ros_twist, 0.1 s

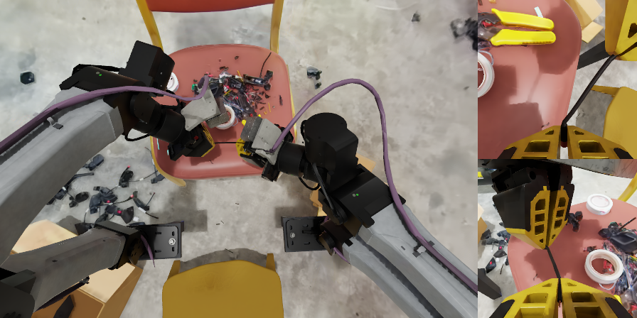R 197 -27 141, 39 80 -45, 91 -42 5, 1. L 209 43 115, -14 -61 -78, -89 -27 37, 4. Camera 76 -4 607, 19 -3 -98, -5 -100 2

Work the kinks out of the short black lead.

right_twist: {linear: {x: 0.001, y: -0.003, z: -0.005}, angular: {x: -0.08, y: -0.19, z: -0.43}}
right_gripper: {position: 0.000}
left_twist: {linear: {x: -0.017, y: 0.002, z: 0.006}, angular: {x: 0.14, y: 0.34, z: 0.58}}
left_gripper: {position: 0.000}
